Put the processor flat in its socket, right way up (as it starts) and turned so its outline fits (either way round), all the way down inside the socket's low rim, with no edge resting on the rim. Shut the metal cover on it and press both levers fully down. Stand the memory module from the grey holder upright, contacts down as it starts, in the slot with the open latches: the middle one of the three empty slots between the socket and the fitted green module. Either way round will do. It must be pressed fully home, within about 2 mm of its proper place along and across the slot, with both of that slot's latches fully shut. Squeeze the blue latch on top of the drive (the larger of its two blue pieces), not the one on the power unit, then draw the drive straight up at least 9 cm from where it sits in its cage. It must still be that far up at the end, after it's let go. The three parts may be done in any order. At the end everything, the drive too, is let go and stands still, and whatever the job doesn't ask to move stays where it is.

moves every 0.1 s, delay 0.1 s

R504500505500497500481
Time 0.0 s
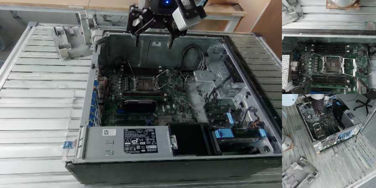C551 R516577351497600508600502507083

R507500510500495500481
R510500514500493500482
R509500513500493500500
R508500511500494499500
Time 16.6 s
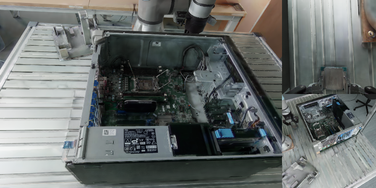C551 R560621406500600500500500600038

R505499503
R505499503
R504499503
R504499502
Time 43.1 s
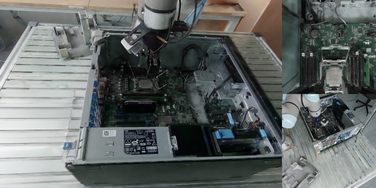C551 R519604355500600499504499400030

R513495499
R516495499
R515496499
R516495500
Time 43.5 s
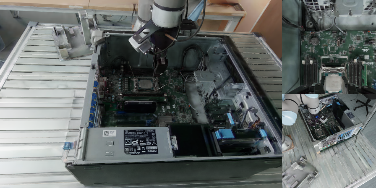C551 R524603354500600499504499400030

R516495500
R513496500501499500500
R513498500
R514499500
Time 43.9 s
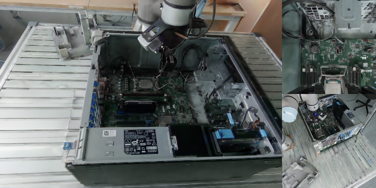C551 R529601354500600500504500400030

R517499500
R517499500
R516499500
R515502501
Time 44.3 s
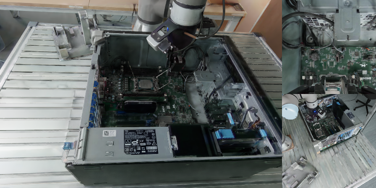C551 R535600354500600500504500400030

R515503501
R511503501
R508507501
R504511501
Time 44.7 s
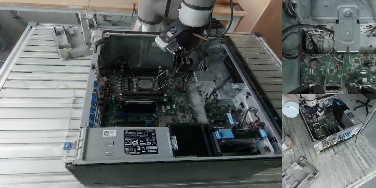C551 R539601354500600500504500400030

R503516501
R501517501
R500513501
R497509501
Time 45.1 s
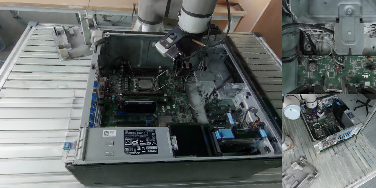C551 R540606354500600500504500400030

R494506501
R490505501
R490502501
R489500500
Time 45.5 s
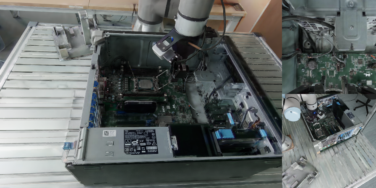C551 R537607354500600500504500400030

R490498501
R490497500
R491496500
R488496499
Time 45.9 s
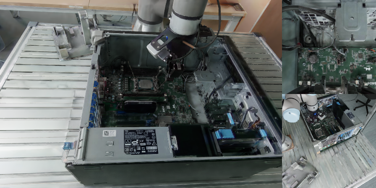C551 R533606354500600500504500400030

R486495500
R484495499
R484496499
R483498499
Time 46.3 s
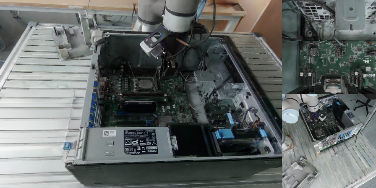C551 R528605354500600500504500400030

R483499500
R484499499
R484500499
R484500499
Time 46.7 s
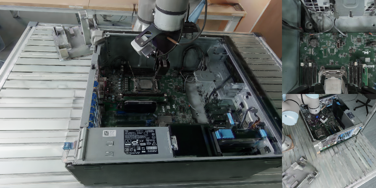C551 R522604354500600500504500400030

R483501500501500500500
R483500500
R483500500502500500500
R483500500
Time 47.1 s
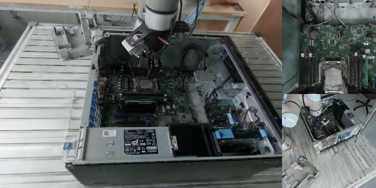C551 R516604354500600501504501400030

R485501499
R485501500502500500500
R485501499
R483500500
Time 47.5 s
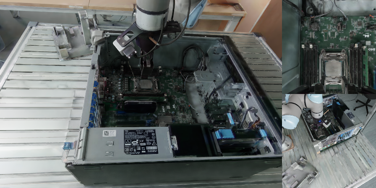C551 R511604353500600503504503400030

R484500500502500500500
R484500500
R486500500
R487501500502500500500
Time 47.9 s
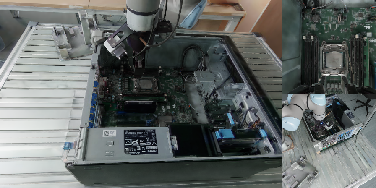C551 R505604353500600505504505400030

R490500499
R491501500
R492502500
R492502501
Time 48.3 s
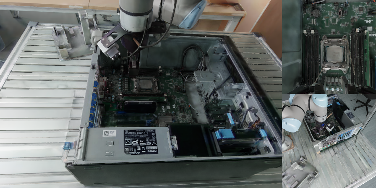C551 R502604353500600506504506400030

R492502500
R493501500
R493502500501500500500
R494502500
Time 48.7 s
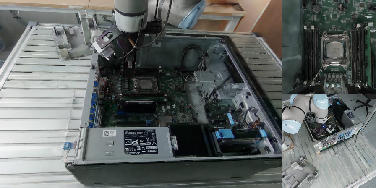C551 R500604353500600506504506400030

R494502500
R495501500
R496501500
R496501500
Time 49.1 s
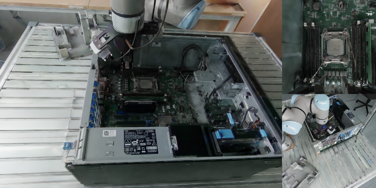C551 R498605353500600507504507400030

R496501500
R496501500
R497501500
R497502500
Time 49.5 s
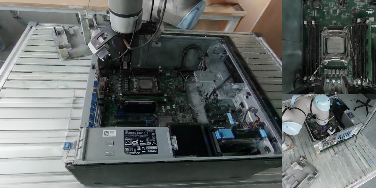C551 R497605353500600507504507400030

R497501500501500500500
R497502501
R497501501
R497502501
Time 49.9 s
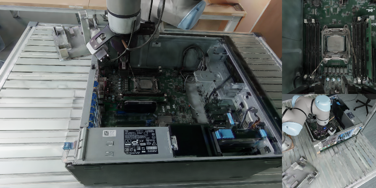C551 R496605353499600508504508400030

R497502501
R497502500
R498501500
hold
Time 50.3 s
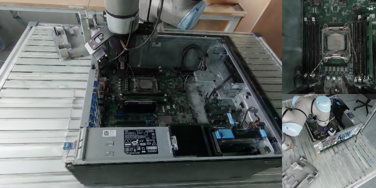C551 R495605353500600508504508400030

hold
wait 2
R499501500501500500530
R499501500501500500530
R500500500500500500528
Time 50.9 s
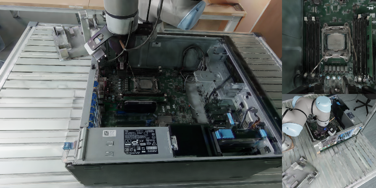C551 R494605353500600509504509400043

R501500500500500500517
R501500500500500500505
hold
hold
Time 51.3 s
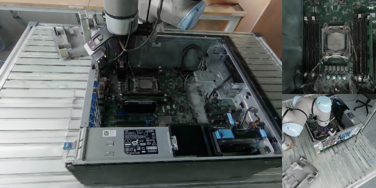C551 R495605353499600509504509400060

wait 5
R505501503
R511501506
R510501505
R511501503
R512501501
R517502501
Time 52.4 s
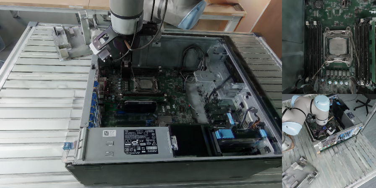C551 R499606355500600509504509400060

R515501500
R516503500498500500500
R515503500497500500500
R517504500496500500500
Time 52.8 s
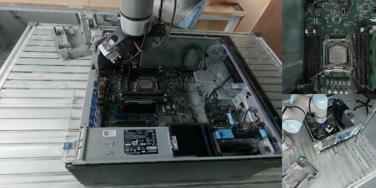C551 R505607355499600507504507400060

R516504500497500500500
R511503500
R509505499498500500500
R509506499497500500500
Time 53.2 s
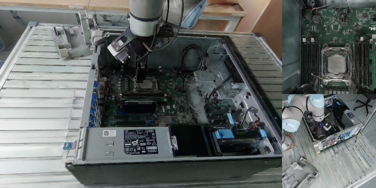C551 R509608355499600504504504400060

R511508499497500499500
R510507500
R509506499498500500500
R507507499
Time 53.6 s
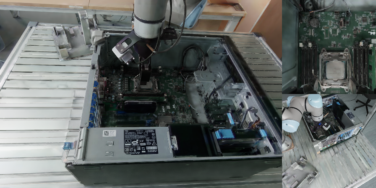C551 R512611354500600502504502400060

R505507499
R504507499
R504507500
R503507500
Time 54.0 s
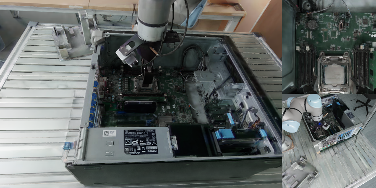C551 R514613354500600501504501400060

R503506500
R503505499
R503504499
R502504500
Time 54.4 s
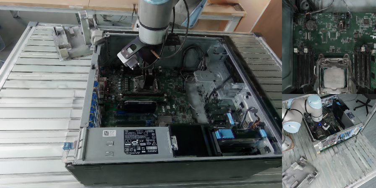C551 R515615354500600501504501400060

R502504500499500500500
R502503500
R501503500
R501503500
